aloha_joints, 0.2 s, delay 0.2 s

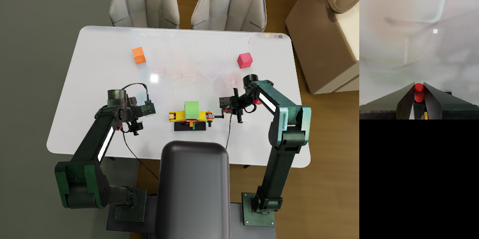R joints 3 131 91 -49 -23 -90, 417 -169 58, -2 41 -91, -100 -4 1, 13. L joints 5 91 56 -33 11 78, 352 248 152, 37 -18 -91, 91 27 32, 63. Camera 46 49 949, 34 2 -94, 3 -100 -1
[0.090, 1.588, 0.981, -0.571, 0.185, 1.364, 0.65, 0.058, 2.291, 1.592, -0.854, -0.399, -1.571, 0.13]

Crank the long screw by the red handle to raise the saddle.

[0.090, 1.588, 0.981, -0.571, 0.185, 1.364, 0.65, 0.057, 2.296, 1.554, -0.808, -0.418, -1.571, 0.00]
